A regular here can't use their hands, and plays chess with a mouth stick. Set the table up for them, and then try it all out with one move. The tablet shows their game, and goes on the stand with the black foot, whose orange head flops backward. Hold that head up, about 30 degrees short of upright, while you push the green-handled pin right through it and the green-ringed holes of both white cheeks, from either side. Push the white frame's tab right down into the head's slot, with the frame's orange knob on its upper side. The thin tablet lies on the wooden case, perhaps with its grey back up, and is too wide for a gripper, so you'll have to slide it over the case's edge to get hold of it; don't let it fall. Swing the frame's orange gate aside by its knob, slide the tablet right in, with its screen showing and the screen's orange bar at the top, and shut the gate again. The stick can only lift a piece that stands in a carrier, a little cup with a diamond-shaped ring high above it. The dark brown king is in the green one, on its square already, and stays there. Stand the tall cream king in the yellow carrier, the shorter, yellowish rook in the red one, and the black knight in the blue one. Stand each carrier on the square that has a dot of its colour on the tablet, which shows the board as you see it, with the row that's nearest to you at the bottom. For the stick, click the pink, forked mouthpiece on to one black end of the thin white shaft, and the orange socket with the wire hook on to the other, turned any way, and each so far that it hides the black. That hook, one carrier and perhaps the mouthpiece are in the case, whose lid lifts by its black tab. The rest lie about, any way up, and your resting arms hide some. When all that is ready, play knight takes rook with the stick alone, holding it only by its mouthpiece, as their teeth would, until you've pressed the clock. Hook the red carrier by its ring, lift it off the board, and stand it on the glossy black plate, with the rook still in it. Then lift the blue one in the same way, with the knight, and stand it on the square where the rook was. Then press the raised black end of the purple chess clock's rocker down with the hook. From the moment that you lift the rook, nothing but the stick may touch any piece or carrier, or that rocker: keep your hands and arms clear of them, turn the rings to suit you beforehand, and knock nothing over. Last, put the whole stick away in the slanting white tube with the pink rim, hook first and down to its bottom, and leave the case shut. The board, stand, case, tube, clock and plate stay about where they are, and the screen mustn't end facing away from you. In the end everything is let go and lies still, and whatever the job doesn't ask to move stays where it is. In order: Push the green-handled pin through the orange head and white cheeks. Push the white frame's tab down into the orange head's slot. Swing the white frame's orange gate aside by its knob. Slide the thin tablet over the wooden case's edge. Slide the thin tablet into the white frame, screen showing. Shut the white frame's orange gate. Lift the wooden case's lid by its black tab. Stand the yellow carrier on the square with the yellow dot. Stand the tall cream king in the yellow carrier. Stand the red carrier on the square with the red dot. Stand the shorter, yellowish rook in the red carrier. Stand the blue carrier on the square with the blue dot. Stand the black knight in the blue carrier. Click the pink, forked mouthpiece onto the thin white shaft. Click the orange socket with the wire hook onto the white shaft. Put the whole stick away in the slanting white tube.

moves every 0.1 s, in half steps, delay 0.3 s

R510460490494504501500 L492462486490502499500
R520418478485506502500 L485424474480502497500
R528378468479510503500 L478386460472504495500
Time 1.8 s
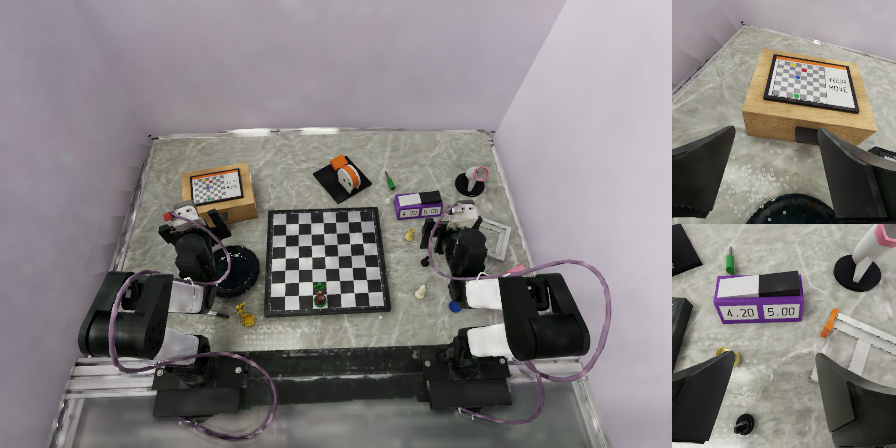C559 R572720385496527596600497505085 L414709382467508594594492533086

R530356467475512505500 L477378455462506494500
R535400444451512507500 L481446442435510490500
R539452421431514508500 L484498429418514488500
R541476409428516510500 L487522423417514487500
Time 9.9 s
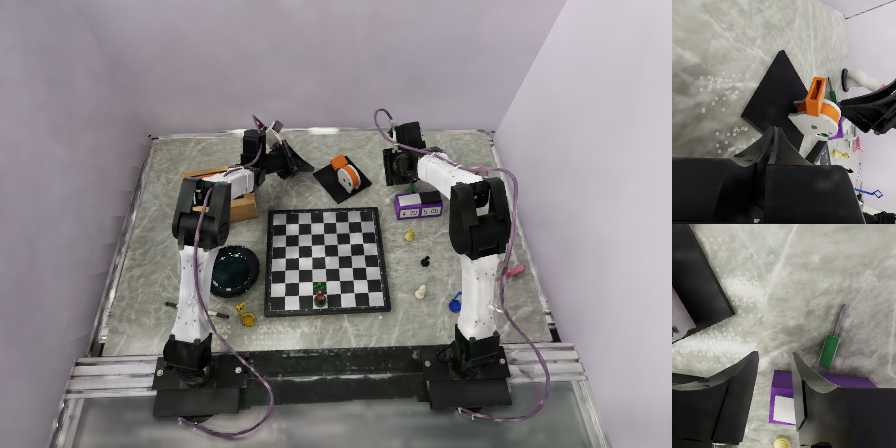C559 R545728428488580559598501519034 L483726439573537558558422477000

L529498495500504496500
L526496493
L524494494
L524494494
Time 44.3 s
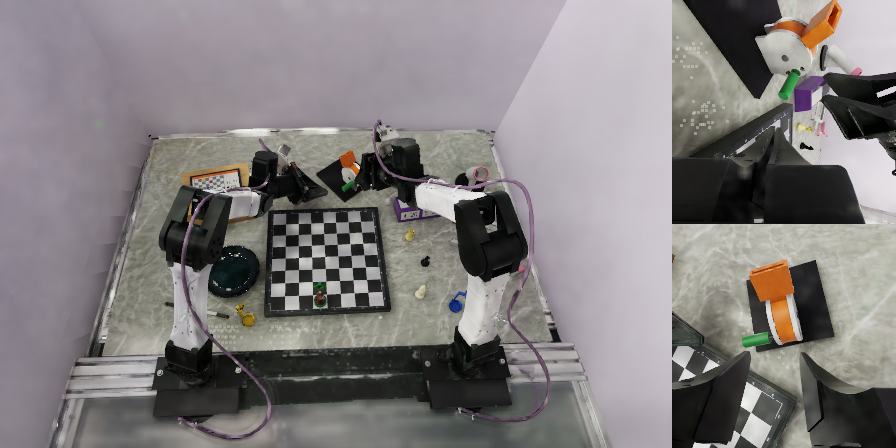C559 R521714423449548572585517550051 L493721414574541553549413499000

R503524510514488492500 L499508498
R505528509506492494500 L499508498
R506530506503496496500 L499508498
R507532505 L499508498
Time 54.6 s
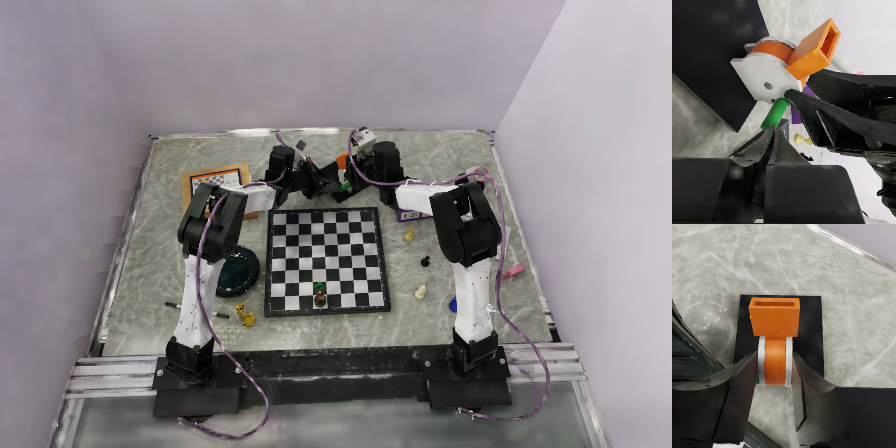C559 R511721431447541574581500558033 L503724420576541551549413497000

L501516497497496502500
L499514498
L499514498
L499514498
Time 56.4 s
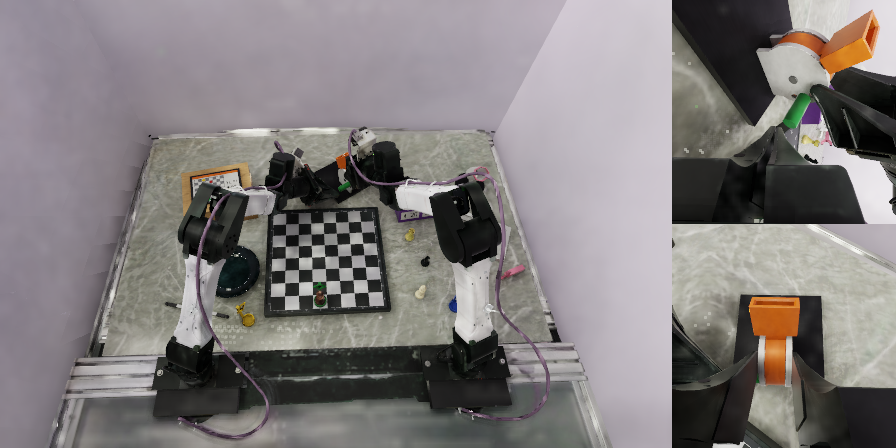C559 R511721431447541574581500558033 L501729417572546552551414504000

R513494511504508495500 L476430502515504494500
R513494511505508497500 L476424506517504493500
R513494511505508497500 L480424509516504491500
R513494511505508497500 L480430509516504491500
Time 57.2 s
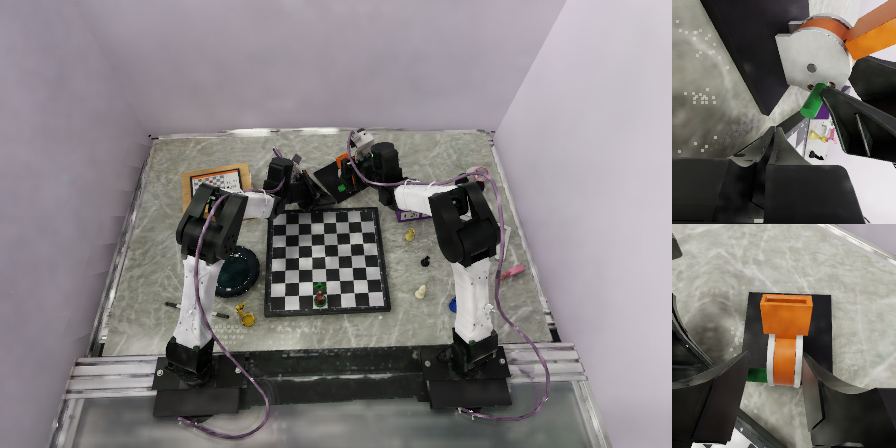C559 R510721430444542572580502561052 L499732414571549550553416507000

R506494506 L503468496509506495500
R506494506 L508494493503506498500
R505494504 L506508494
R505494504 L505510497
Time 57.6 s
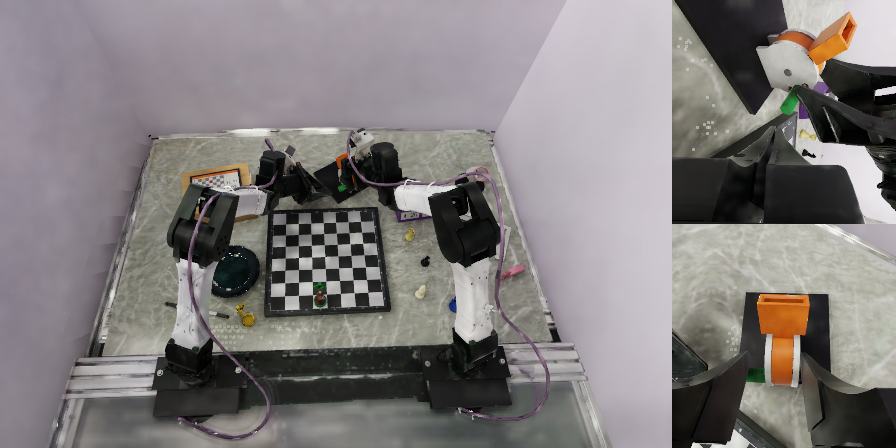C559 R510722430446542573580501559052 L496724416572544553551414502000

R502494503 L504508500
R502494503 L504508500
R501494502 L503510501
R501496502 L501510502
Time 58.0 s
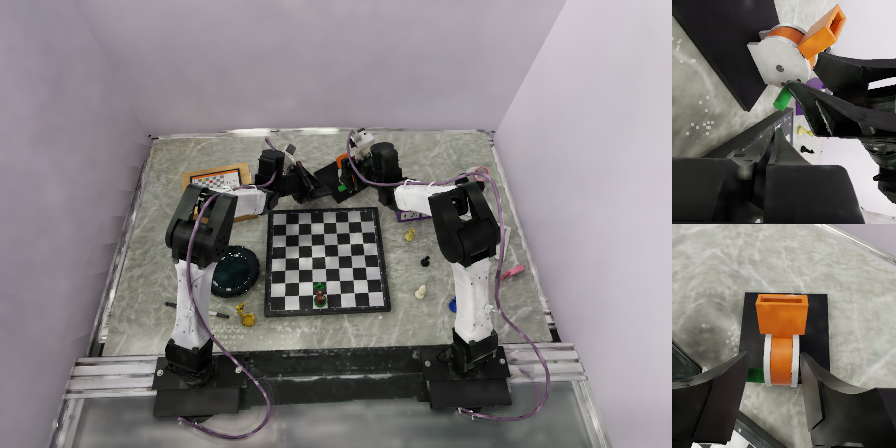C559 R510722430446542573581501559052 L496723415574543552550414500000

R499494503 L501510502
R498496501 L498510501
R498496501 L498510501
R498496501 L498510501
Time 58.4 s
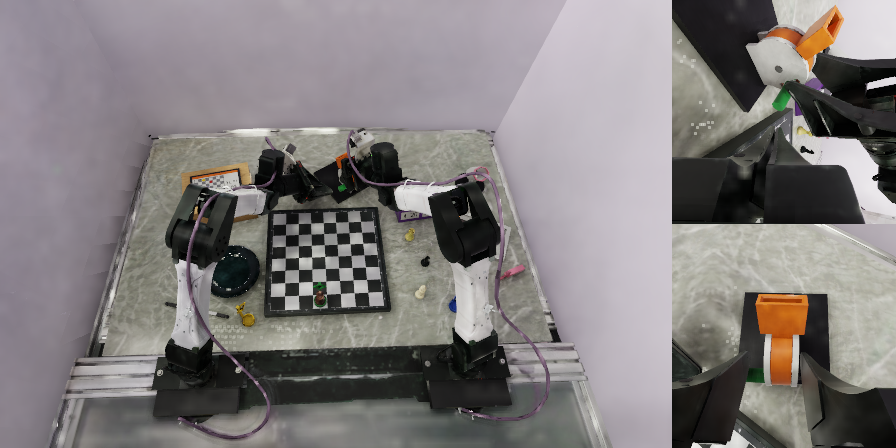C559 R510722430446542573581501559052 L496723415574542552550413499000

L500510500
L500510500
L498506501
hold
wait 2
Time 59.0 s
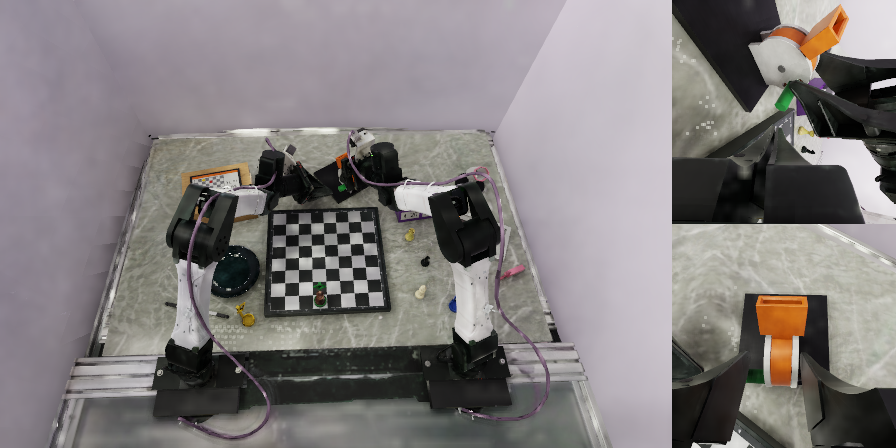C559 R510721430446542573581501559052 L496723415574543552550414500000

R518488483 L488484495
R536478466 L476468486
R551470444498502497500 L468454479
R561452432 L463434475
R549454443502500495500 L466422484
R555474447496498484500 L476432490
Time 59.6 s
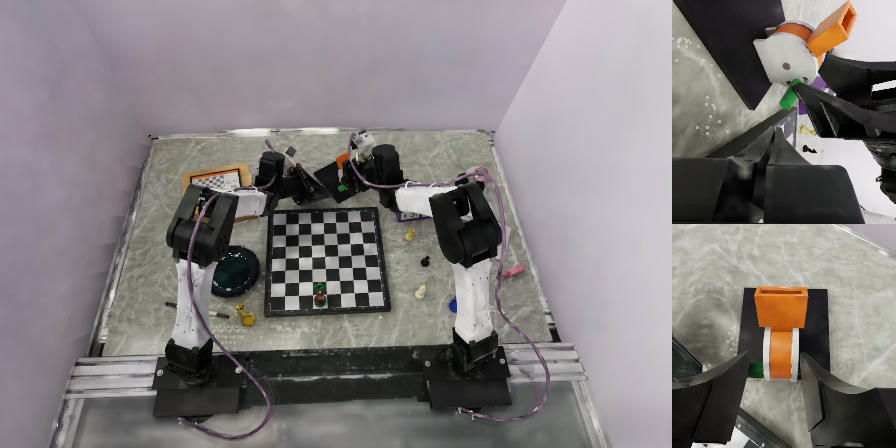C559 R512722428447543573581501559052 L496725414573544551551414501000

R565498448492496473500 L488456491
R570520445484496468500 L494478485
R582528438481496462500 L494484485
R587526438480496461500 L495482487
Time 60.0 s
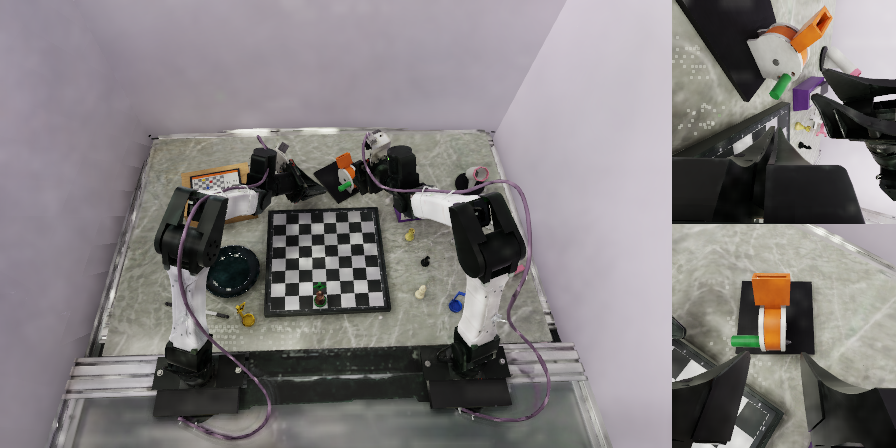C559 R520714422449541575582498557052 L492718413572543554551414500000

R580526437481496462500 L495480487
R585526435480496461493 L495478491
R587526431479494462493 L495478496
R587530431477494462495 L497484499
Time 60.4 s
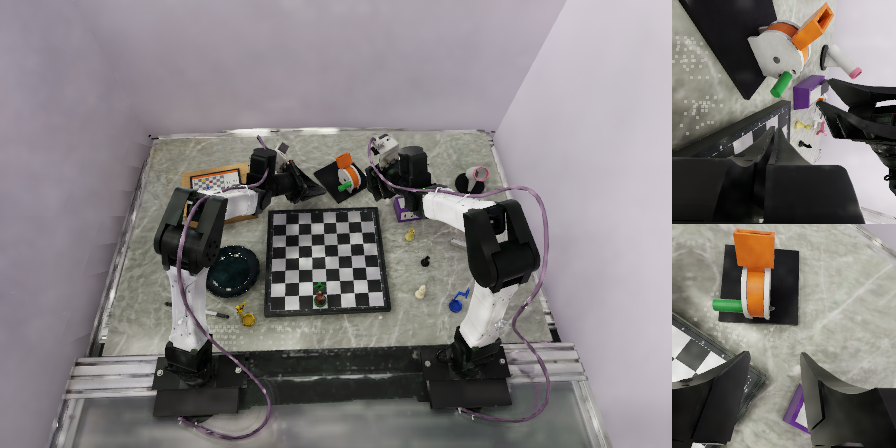C559 R530715417455552572580489558052 L492719412573544553551414501000

R593528428475492463500 L500494500
R592530426475492463500
R590532423473490464500
R591530420470488466492
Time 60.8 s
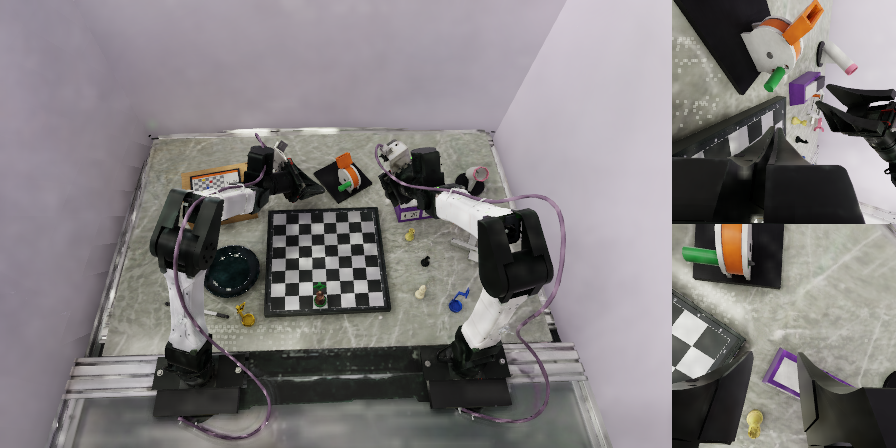C559 R542716412463562569578480560046 L491716411574543552550414500000

R590530418468486467492
R586528420467486470494
R583524419468482475495
R583520419469480476495
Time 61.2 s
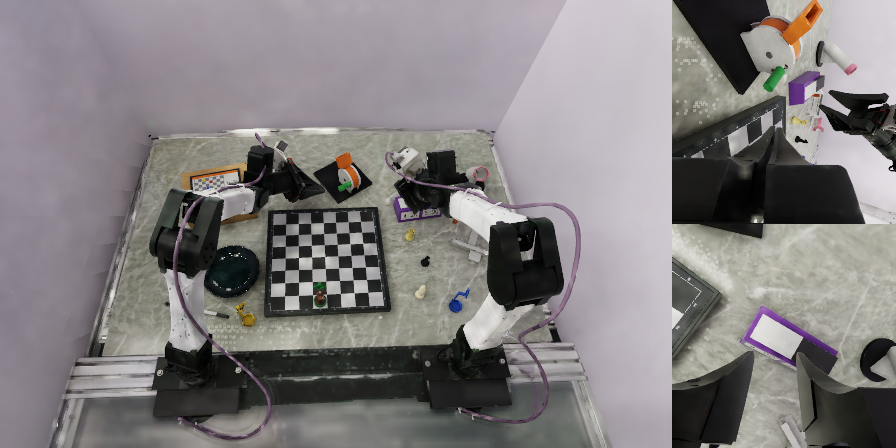C559 R555718405471572563573474563041 L491715411574543552550414500000

R578516422469480481500
R574512423470478483500
R569508423470476487500
R567504426470474491500
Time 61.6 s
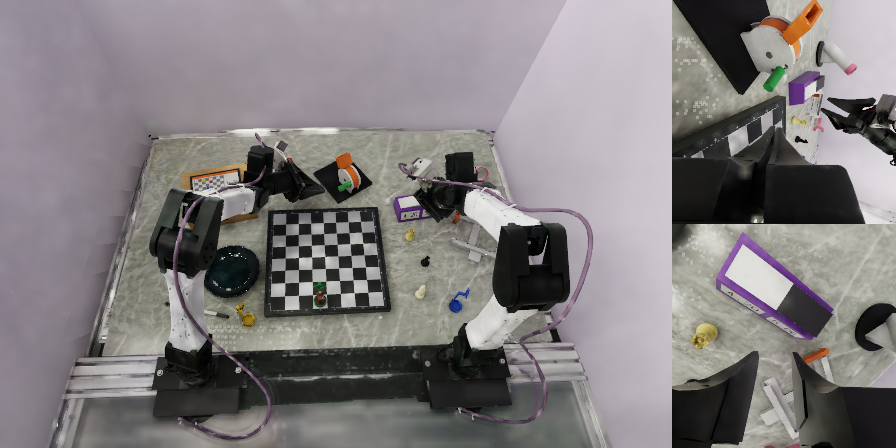C559 R570721398479582553567472569034 L491715411574543552550414500000

R569498430471474493500
R565496432473472497500
R560500430472472499500
R558508427470472503500
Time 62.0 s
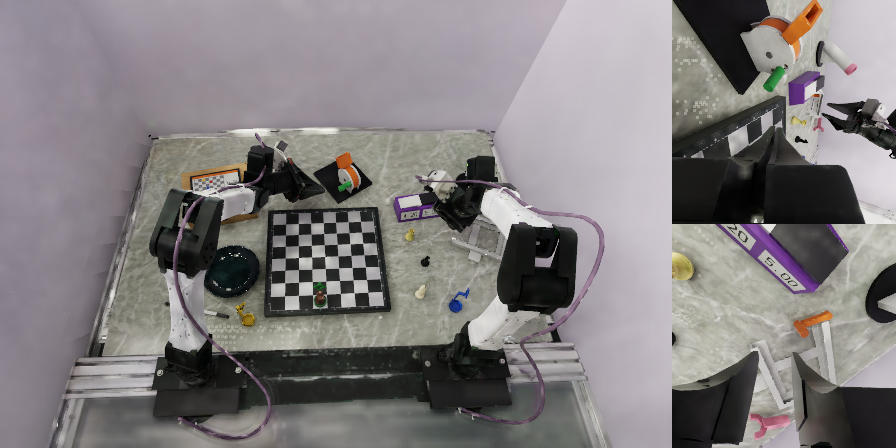C559 R582724390483589543561476575034 L491715411574543552550414500000

R555512426467472507500
R550516429468472509500
R526518440469476510500
R514518442472478511500
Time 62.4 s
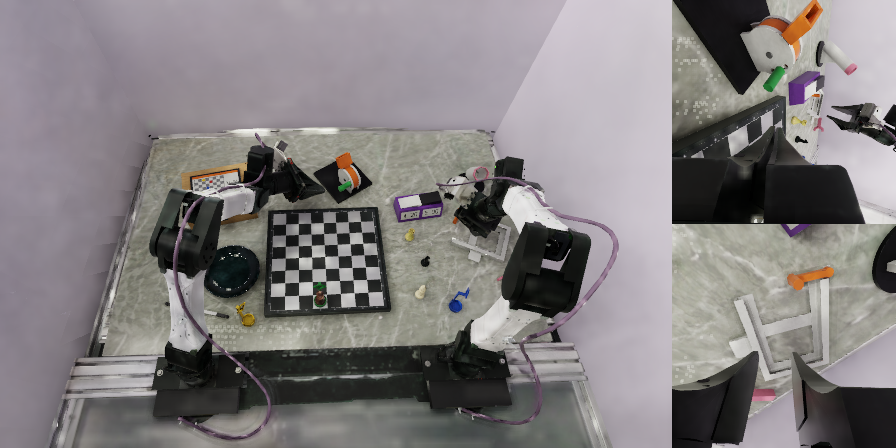C559 R597722384485593534554479582034 L491715411574543552550414500000

R508514448475480512500
R507512450477482513500
R508512452478484514500
R503510455478488514500
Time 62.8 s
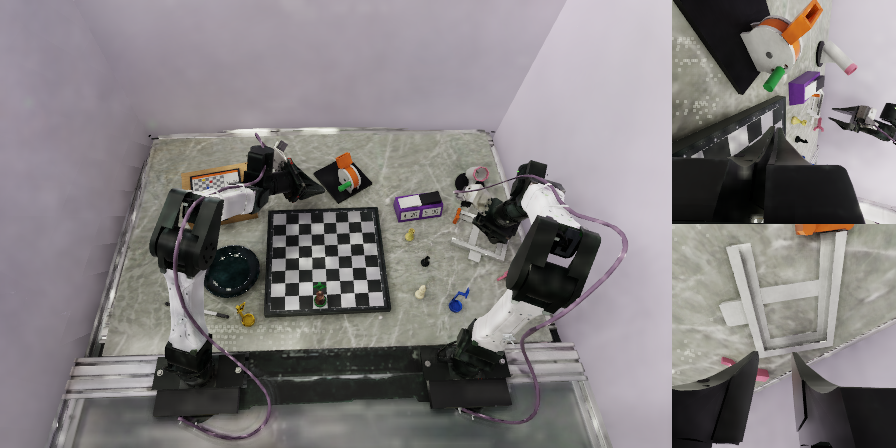C559 R606723379484595526549485586034 L491715411574543552550414500000

R494510460480488513500
R490510462481490515500
R490510462481490515500
R492510461481492515500
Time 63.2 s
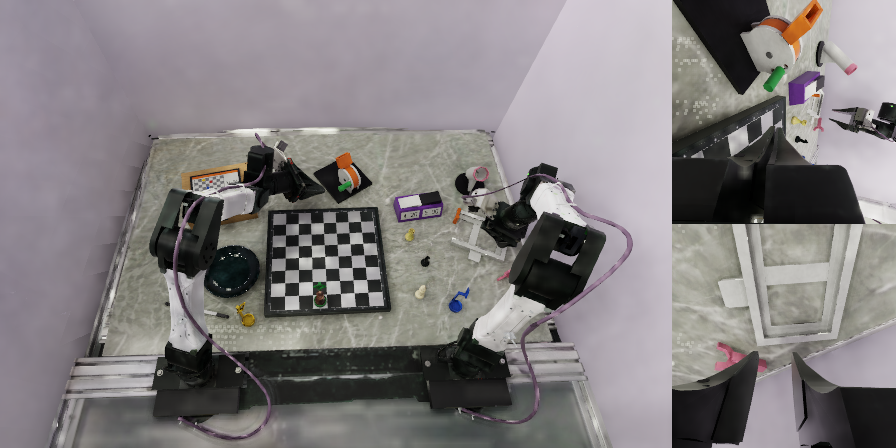C559 R611724375482596520543489589034 L491715411574543552550414500000

R490508462483492514500
R485508465483494514500
R478506469484494513500
R476506472484496513500
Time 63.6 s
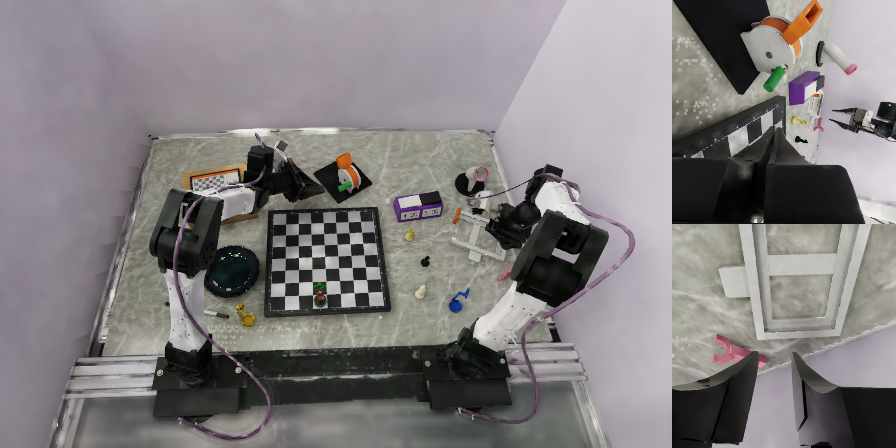C559 R614724374481597517541492591034 L491715411574543552550414500000

R476508472484498513500
R477508471486498512500
R477508471486498512500
R478506473486498512500
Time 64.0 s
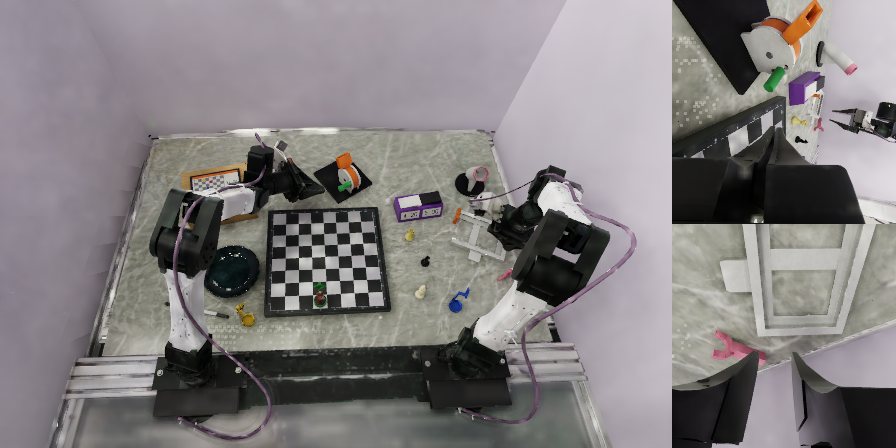C559 R614724373481597516540493592034 L491715411574543552550414500000

R481504478490498510500
R487502484493500508500
R491500491496500505500
R495500496
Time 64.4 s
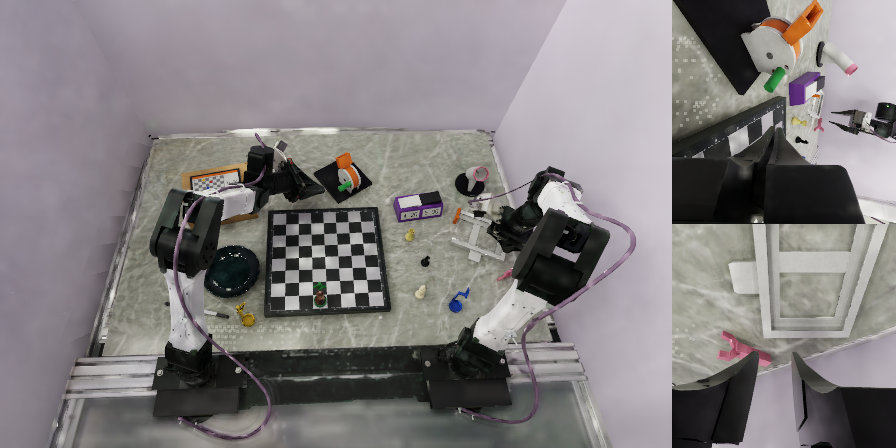C559 R613725372478597513539497592034 L491716412574543552550414500000

hold
hold
hold
hold
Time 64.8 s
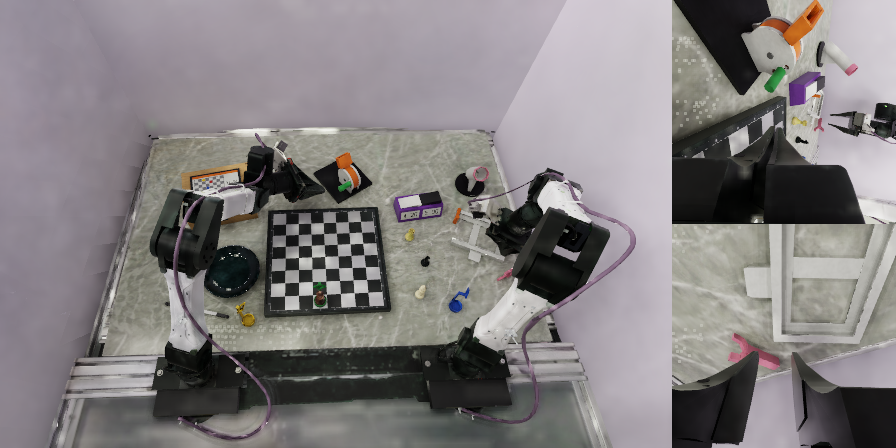C559 R611725370475596510539501592034 L491716412574543552550414500000

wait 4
R495520503
R489538504
R484550504498500501500
R483550498
R480548497
R482540496
R483538494
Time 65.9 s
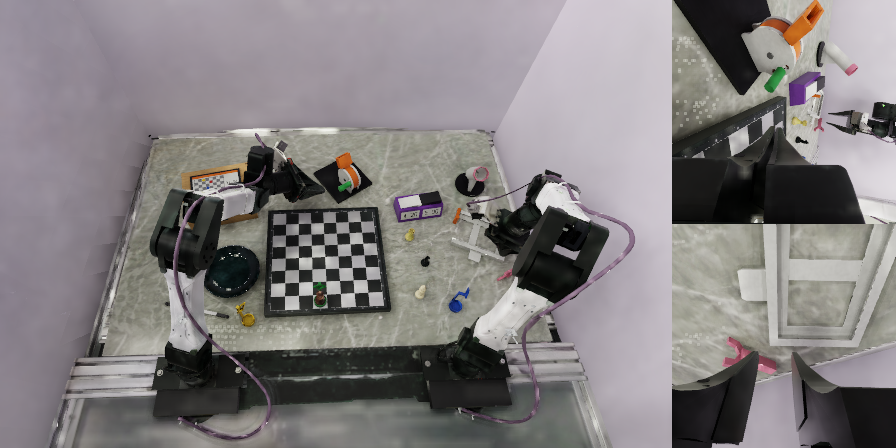C559 R611728371476596510538500592034 L491716412574543552550414500000

R484532493
R484530493
R483530491
R482532492497504502500
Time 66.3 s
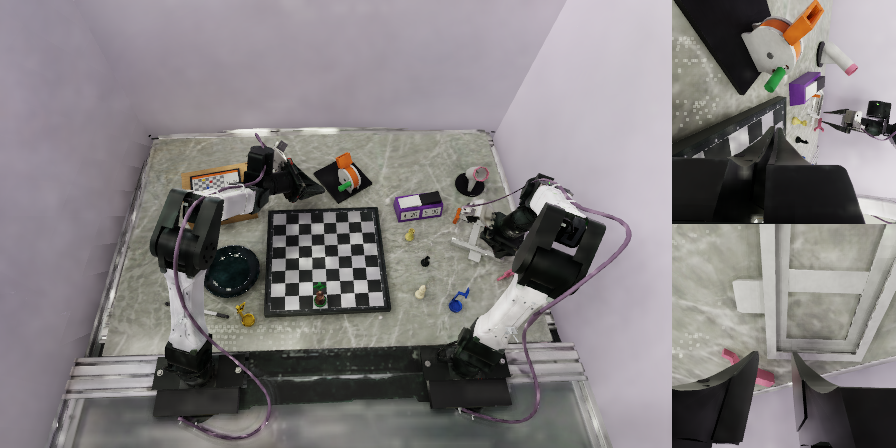C559 R610732372475596510538500593034 L491716412574543552550414500000

R481534490495504503500
R483534489495504503500
R484526488
R484522488
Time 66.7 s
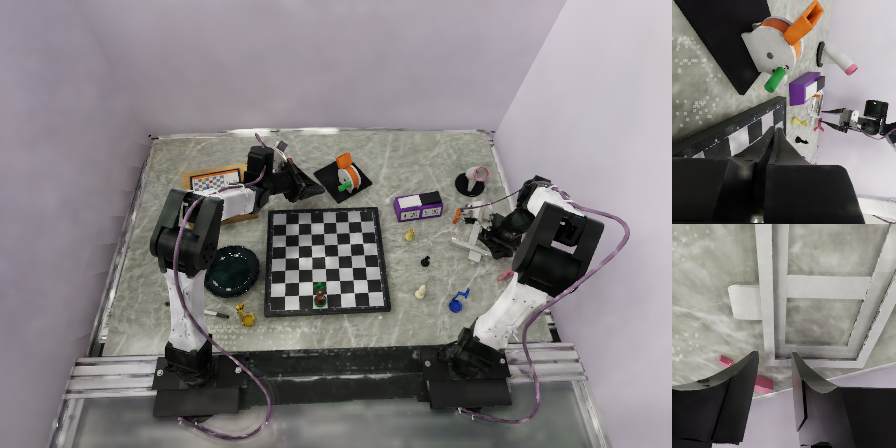C559 R610735372476596511538499592034 L491716412574543552550414500000

R484516488
R484516488
R485514485
R485516485
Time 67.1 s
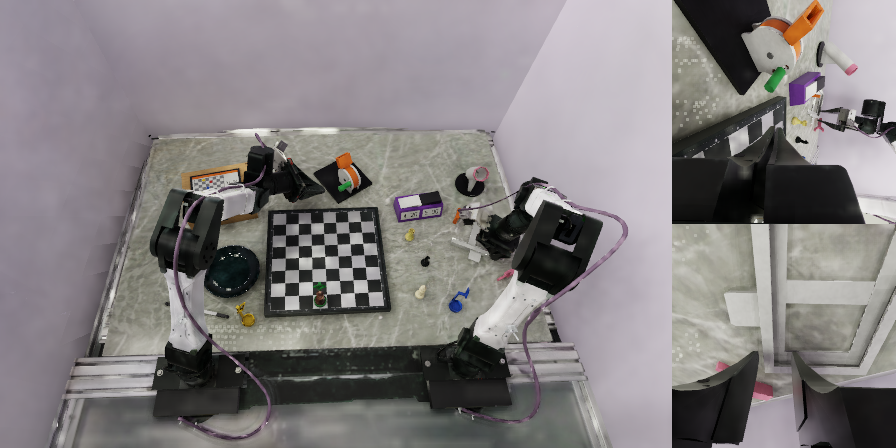C559 R610736372476596511539500592034 L491716412574543552550414500000

R486512487497502502467
R492506493498502501467
R497502499500500500478
R500500500500500500491
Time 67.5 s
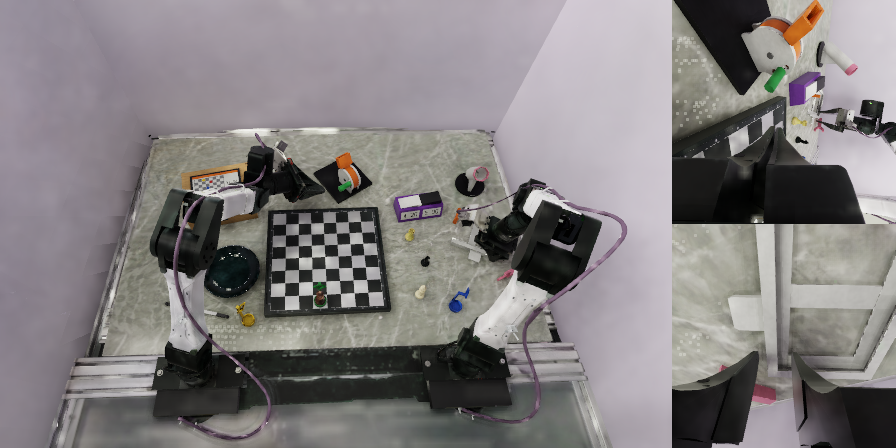C559 R608738371475596509539501592029 L491716412574543552550414500000

R500500500500500500491
R500500500500500500490
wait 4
R500486500
R500472500
R498440501
R496408505503498501490
R477382524511494499490
R460364543520488496490
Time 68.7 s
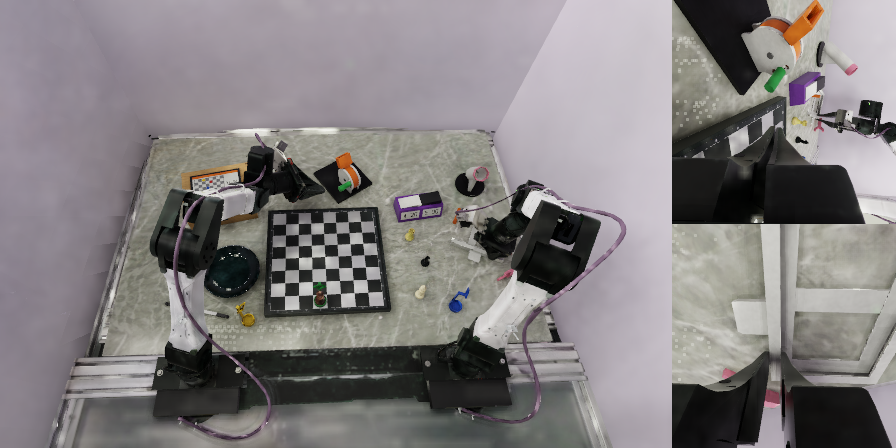C559 R608738371475596509540502592011 L491716412574543552550414500000

R435364561527482494490
R419370568529478495490
R422392566529480498490
R429408562529482498490
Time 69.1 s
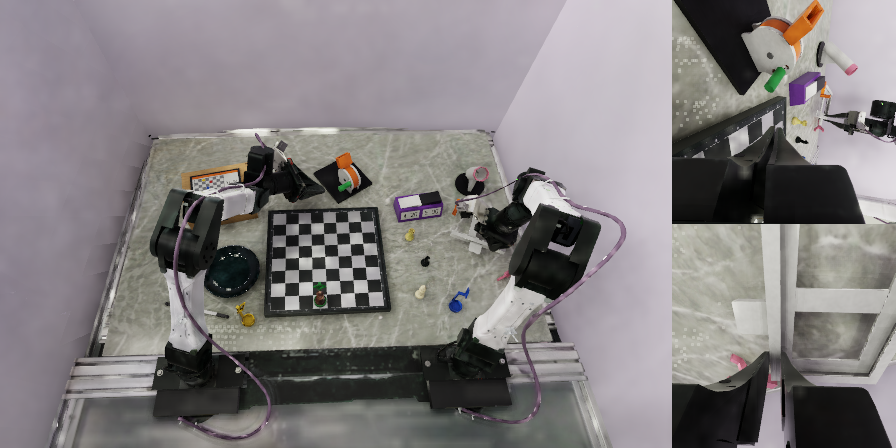C559 R604727374475596510536500593011 L491716412574543552550414500000

R439416559529486498490
R441420563531486499490
R439418571536484498490
R437418576538482499490
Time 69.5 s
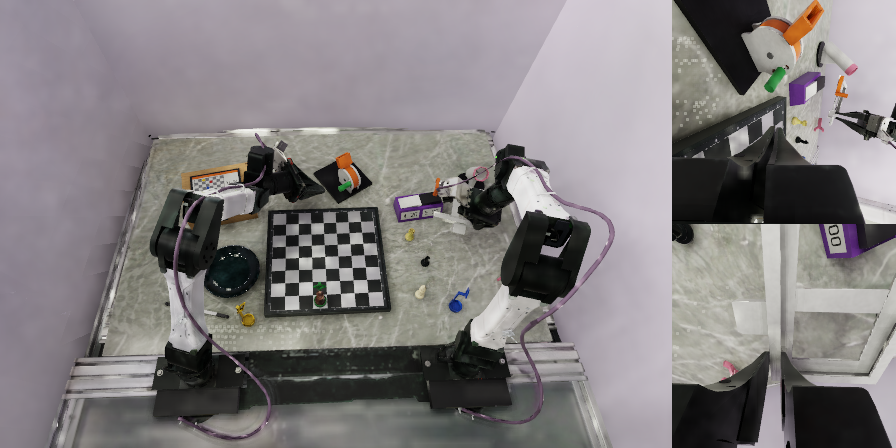C559 R591717383474595515524491597011 L491716412574543552550414500000

R436418583543482499490
R435418589543482499490
R434422591544482501490
R433426594544482501490
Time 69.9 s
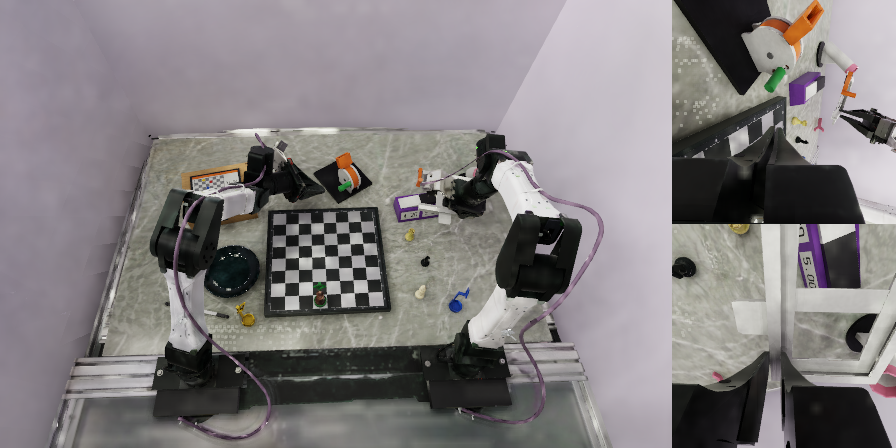C559 R581712389473594520515484598011 L491716412574543552550414500000

R432434595545480503490
R432444595542480502490
R428448597540480503490
R427446600541480504490
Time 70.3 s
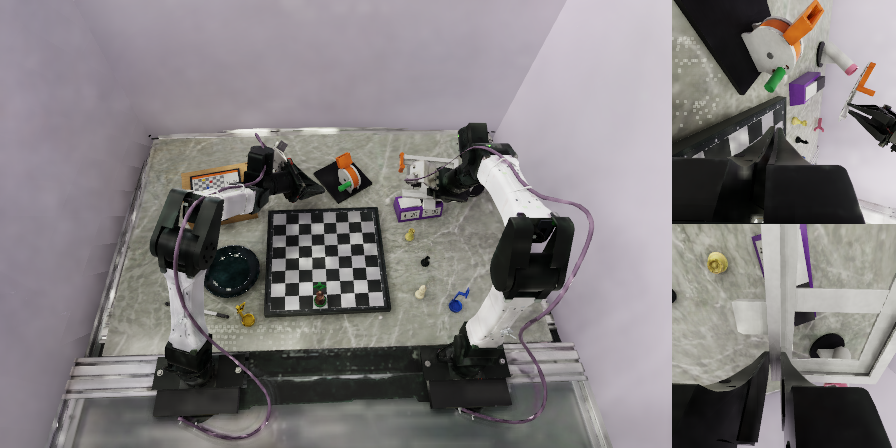C559 R570707398470591529505471596011 L491716412574543552550414500000

R427442603544478505490
R426438601544478505490
R425436604547476506490
R422434603547474506490
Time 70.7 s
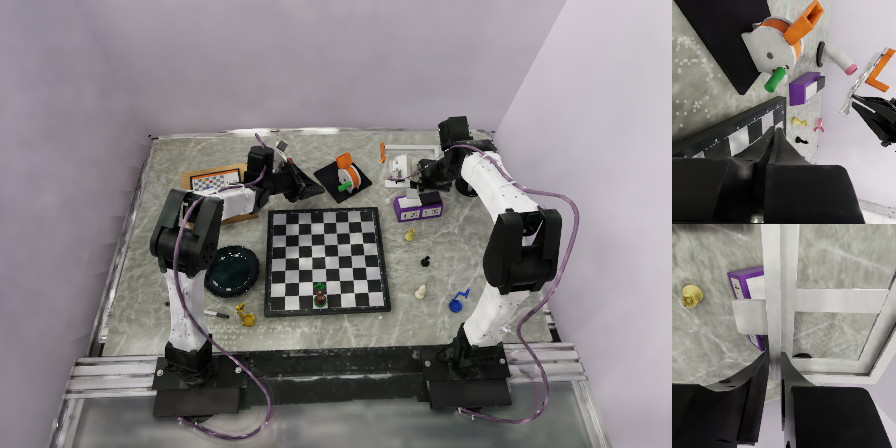C559 R559706406466587535496461592011 L491716412574543552550414500000

R421434601547474506490
R419432602547474506490
R419432602548474508490
R418432600548472508490
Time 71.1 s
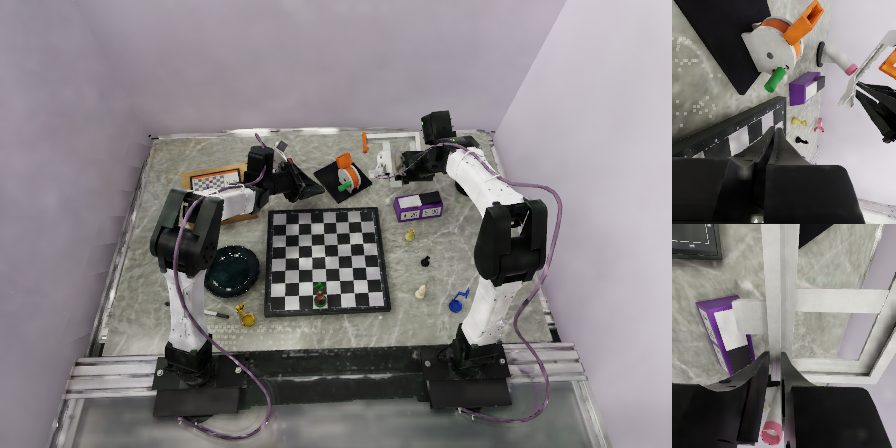C559 R549705415461583540489453588011 L491716412574543552550414500000

R418434600549472510490
R417432598549472510490
R415430598551472510490
R414430596551472510490
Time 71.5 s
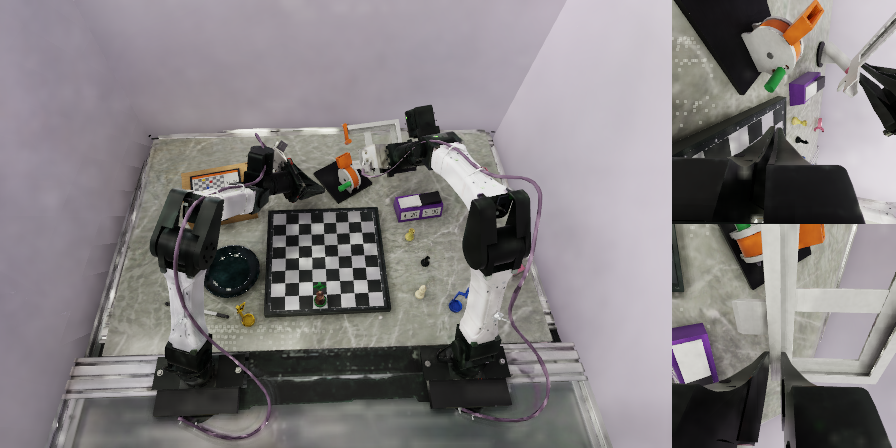C559 R537704426453577544481442579011 L491716412574543552550414500000

R414428596550472511490
R414430593551472513490
R421434588548474512490
R432436575545476511490
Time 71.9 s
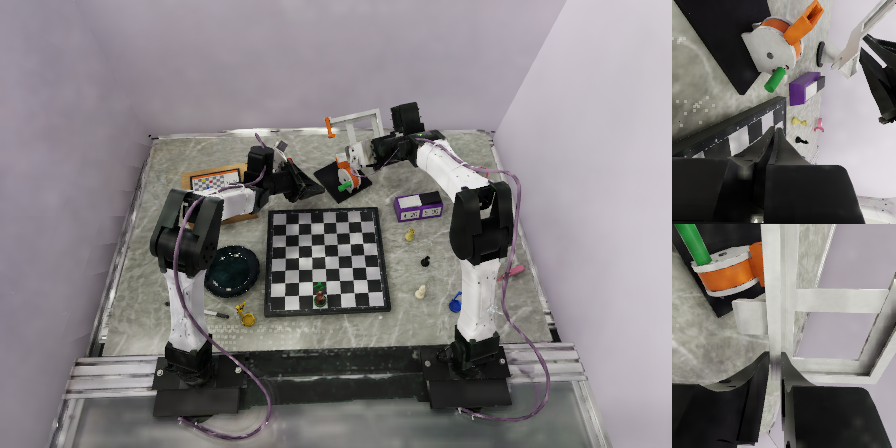C559 R525705435446570547474433569011 L491716412574543552550414500000

R441434567543478511490
R455430555540484510490
R475436541536488507490
R484444534533492507490
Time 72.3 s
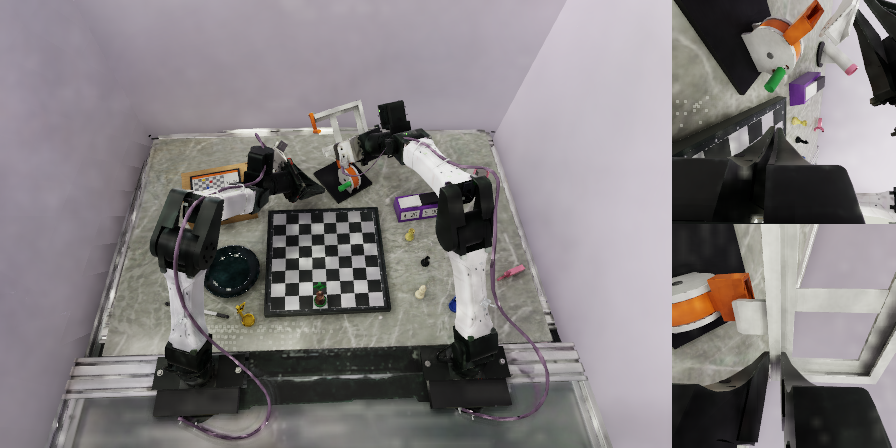C559 R515707444438563547470425560011 L491716412574543552550414500000

R487450530533492507490
R491460525531494506490
R498472517524494505490
R502470515521496504490
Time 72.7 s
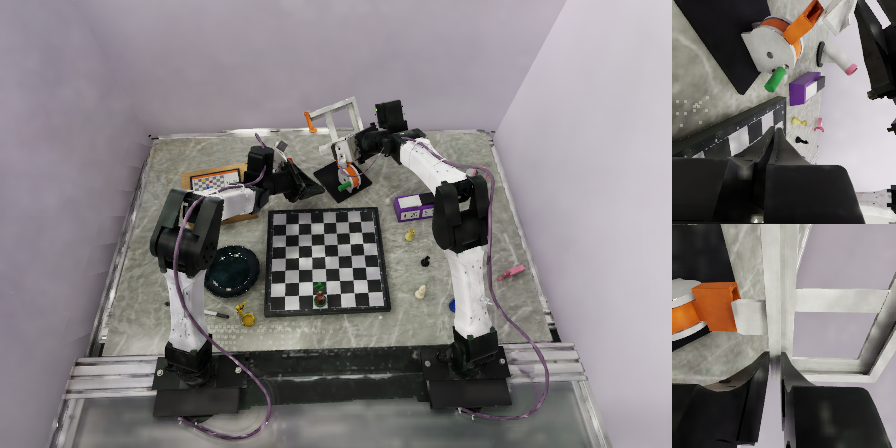C559 R513706446436560547469423556011 L491716412574543552550414500000

R506474510518498504490
R509476509516498500490
R511470512516500500490
R511468512515502498490
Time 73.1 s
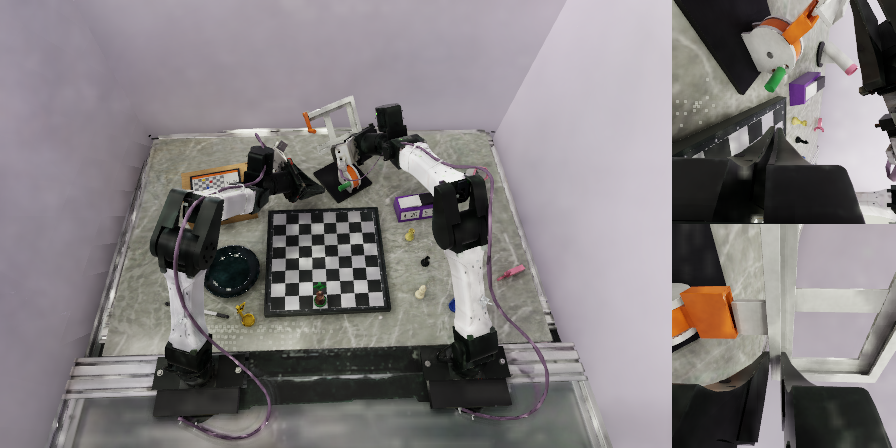C559 R511707447433555549470418549011 L491716412574543552550414500000

R511468512515502498490
R511468512515502498490
R512468514514502497490
R511468512512502498490
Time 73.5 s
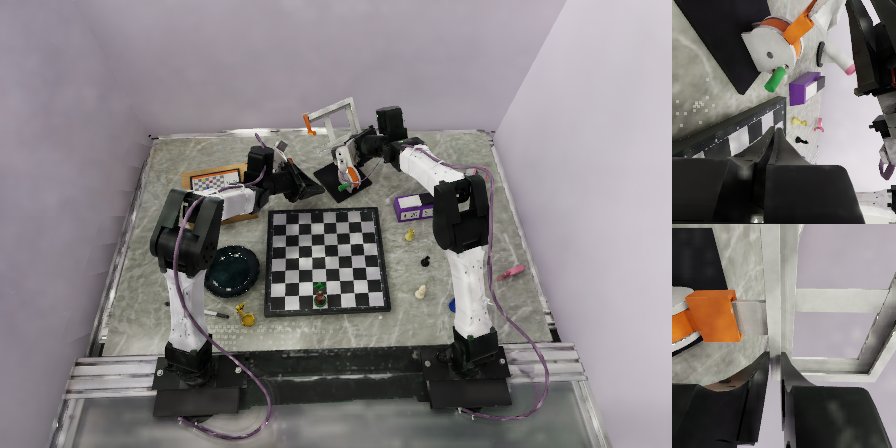C559 R511708447431554549470418548011 L491716412574543552550414500000

R511470512511502499490
R511470512511504499490
R508470510509502500490
R504472507509502500490
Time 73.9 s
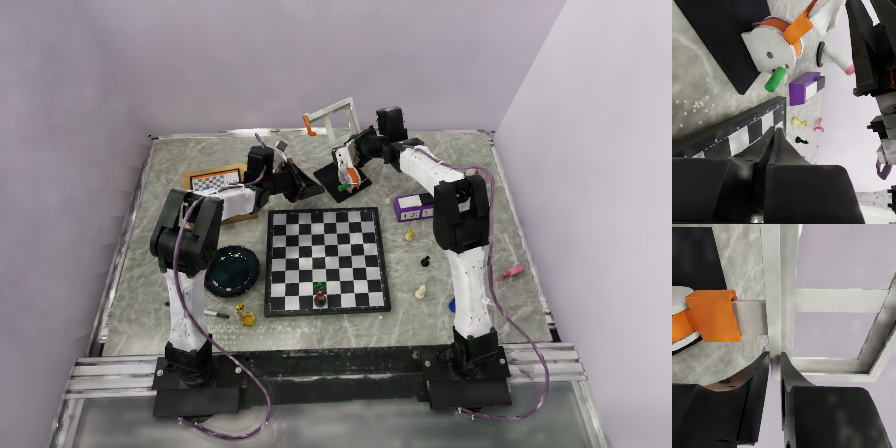C559 R511708447431553549470417547011 L491716412574543552550414500000

R504472507507502501490
R504474507507502501490
R504474507505502502490
R503478505
